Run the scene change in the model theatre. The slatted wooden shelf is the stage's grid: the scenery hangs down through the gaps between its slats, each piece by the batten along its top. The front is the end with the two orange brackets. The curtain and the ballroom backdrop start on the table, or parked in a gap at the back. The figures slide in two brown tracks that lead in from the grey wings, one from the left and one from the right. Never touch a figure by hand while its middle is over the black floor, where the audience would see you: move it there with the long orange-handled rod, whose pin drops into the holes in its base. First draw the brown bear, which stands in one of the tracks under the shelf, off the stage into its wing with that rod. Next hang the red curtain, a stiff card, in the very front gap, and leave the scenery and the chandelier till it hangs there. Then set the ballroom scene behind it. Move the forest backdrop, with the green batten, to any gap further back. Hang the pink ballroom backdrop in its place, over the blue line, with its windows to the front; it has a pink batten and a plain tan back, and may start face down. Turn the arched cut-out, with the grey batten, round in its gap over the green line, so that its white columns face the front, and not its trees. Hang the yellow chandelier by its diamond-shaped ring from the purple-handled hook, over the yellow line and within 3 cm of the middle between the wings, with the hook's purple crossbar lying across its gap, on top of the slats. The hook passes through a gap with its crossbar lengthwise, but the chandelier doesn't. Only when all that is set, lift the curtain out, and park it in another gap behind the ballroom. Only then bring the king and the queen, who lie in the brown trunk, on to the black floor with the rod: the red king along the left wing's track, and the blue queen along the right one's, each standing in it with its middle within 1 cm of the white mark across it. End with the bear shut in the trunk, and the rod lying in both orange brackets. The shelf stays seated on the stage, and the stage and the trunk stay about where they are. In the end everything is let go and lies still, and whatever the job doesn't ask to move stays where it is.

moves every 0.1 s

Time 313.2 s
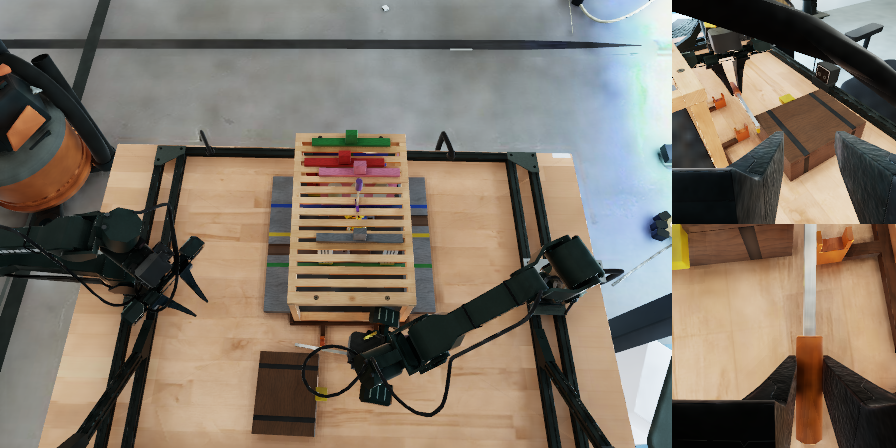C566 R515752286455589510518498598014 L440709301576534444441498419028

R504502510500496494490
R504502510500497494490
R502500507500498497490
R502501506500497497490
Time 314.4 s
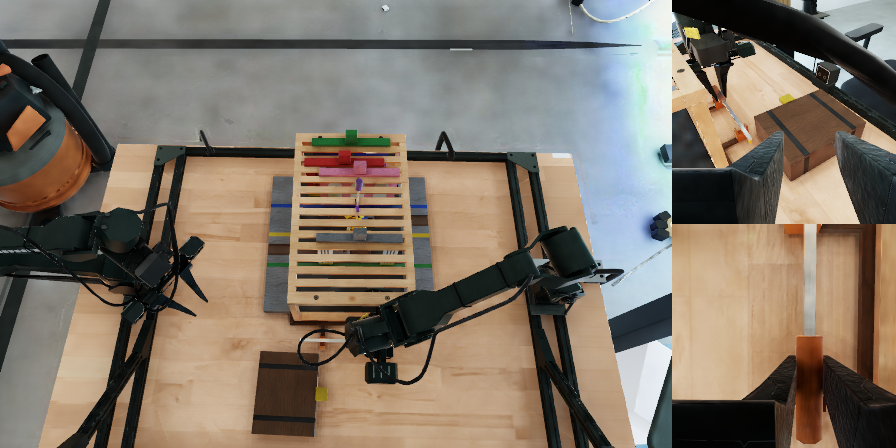C566 R518753294467594504505498600014 L440709301576534444441498419028

R500504500
R500504500
R500505500
R500504500
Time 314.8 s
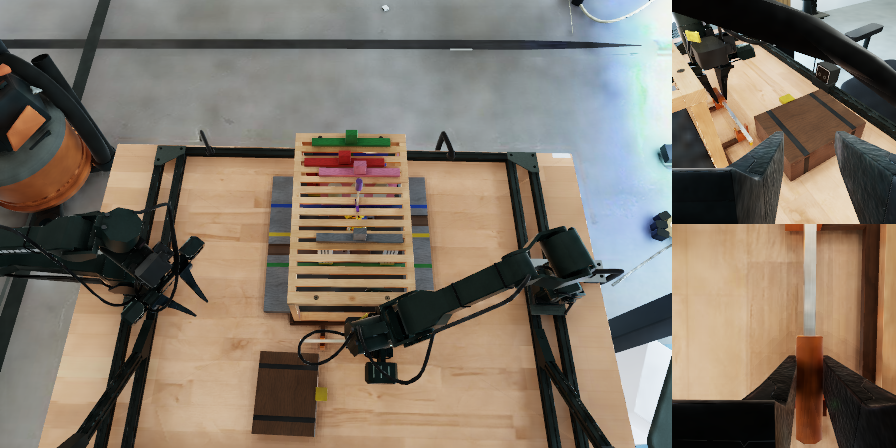C566 R518754294467594503504498600014 L440709301576534444441498419028

R500503500
R501504501
R500504500
R500504500
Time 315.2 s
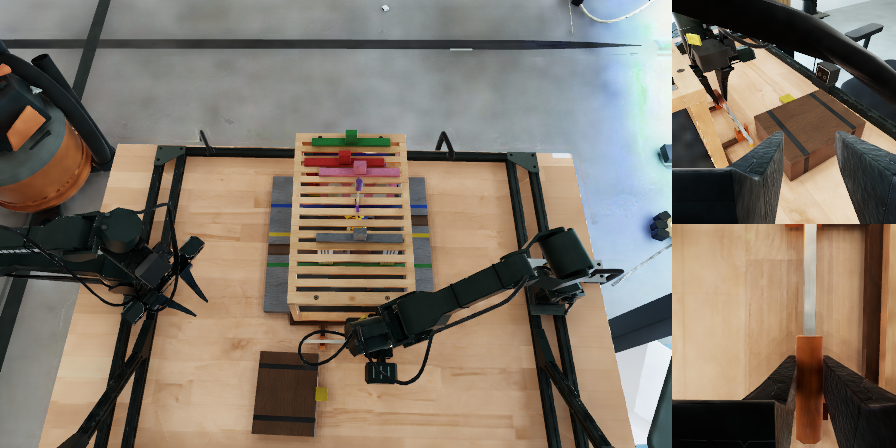C566 R518756294467594503504498600014 L440709301576534444441498419028

R500504500
R500505500
R500503500
R501501500500500499514
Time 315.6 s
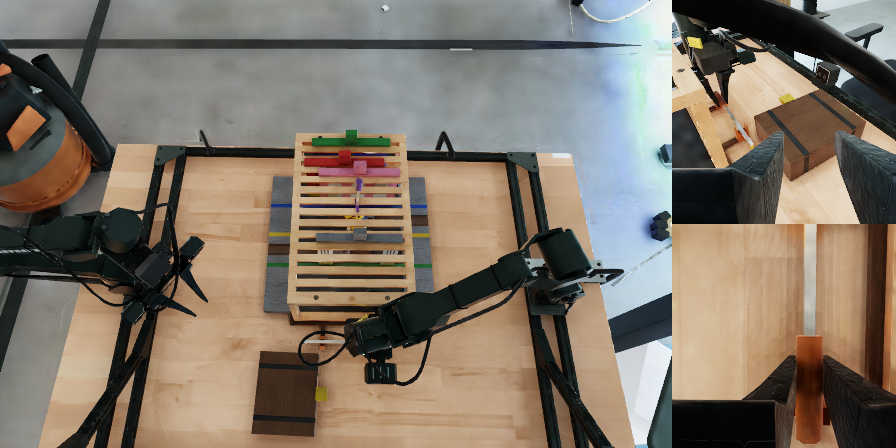C566 R518757294467594503504498600014 L440709301576534444441498419028

R501501500500500499511
R500500500500500500510
hold
hold
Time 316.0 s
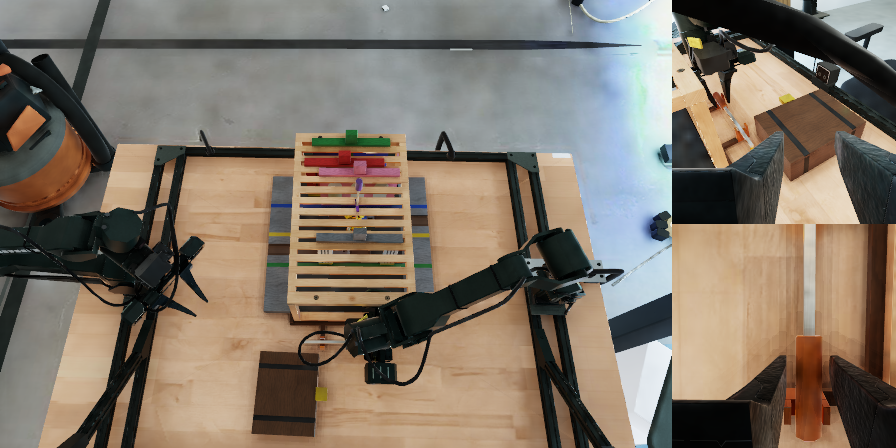C566 R518757294467594503504498600024 L440709301576534444441498419028

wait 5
R499494499500499502500
R498488499500498503500
R498485499500498504500
R498489499500498504500
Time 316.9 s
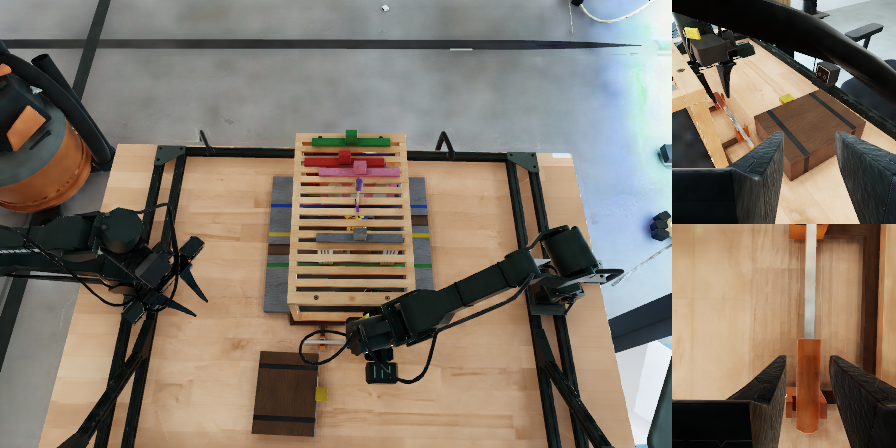C566 R517753294464593502502499600024 L440709301576534444441498419028

R496494497500496508500
R493497494499493512500
R493498490499495510500
R495499488500498505500
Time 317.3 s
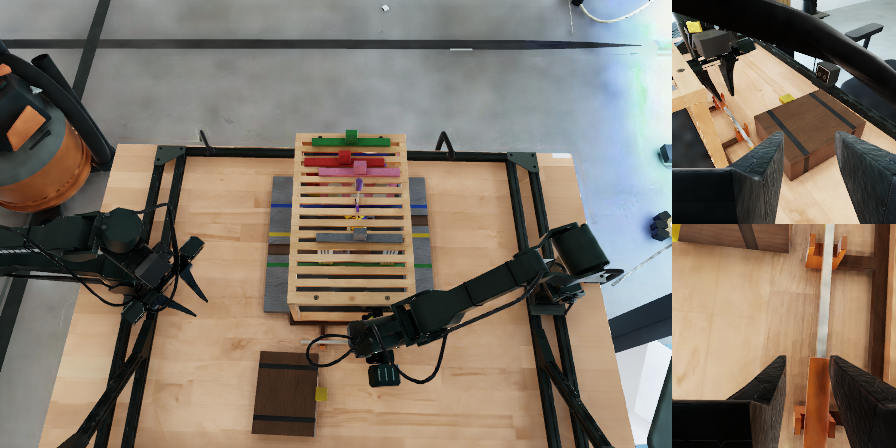C566 R514752291453588499496499600024 L440709301576534444441498419028

R496499487
R495499488500500502500
R495499490
R497500492500501502500
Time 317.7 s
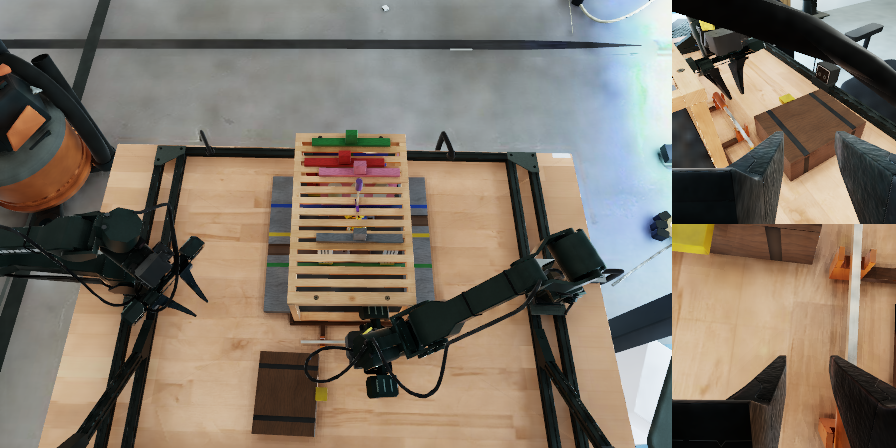C566 R513752287451587499495499600024 L440709301576534444441498419028

R497499493
R498500493
R498500493500501499500
R498500494
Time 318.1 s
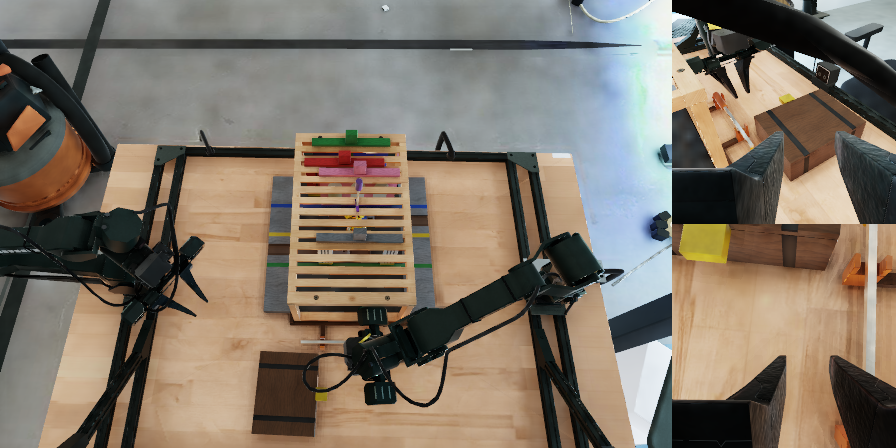C566 R512752283451587499497499600024 L440709301576534444441498419028

R498500495
R498500495500501500500
R498499495
R499500496
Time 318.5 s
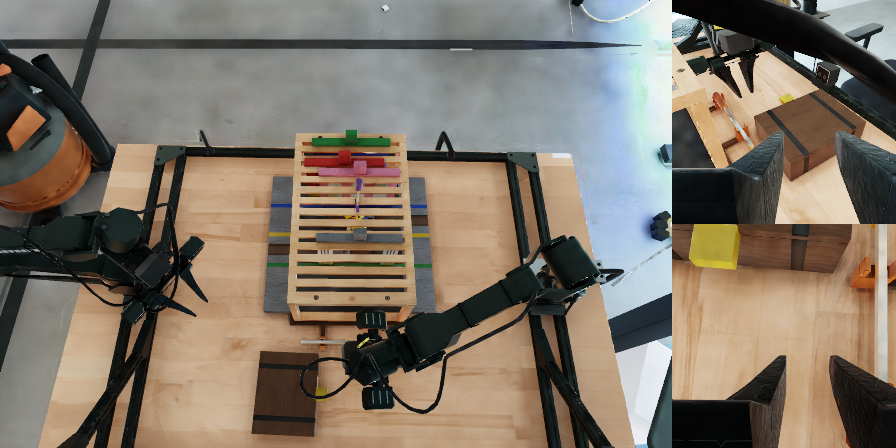C566 R511752282451587500498499600024 L440709301576534444441498419028

R499500496501501499500
R499500496
R499500496
R499501496
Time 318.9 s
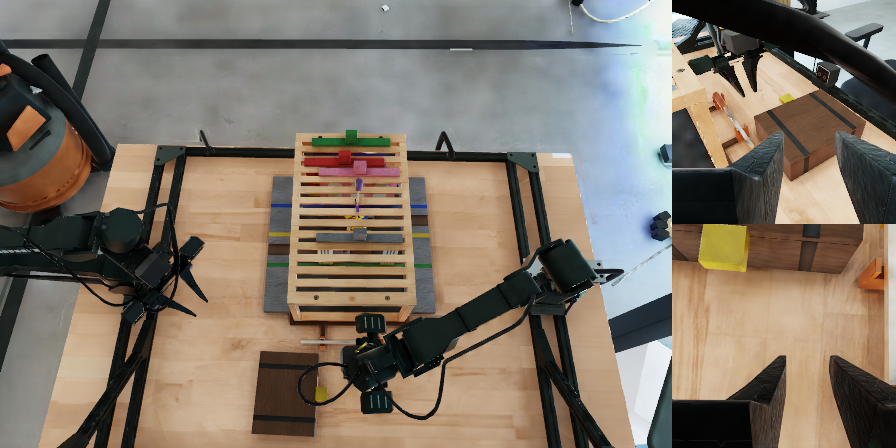C566 R511752280452588501499498600024 L440709301576534444441498419028

R499500496
R499500497
R499500496500501500500
R499500496
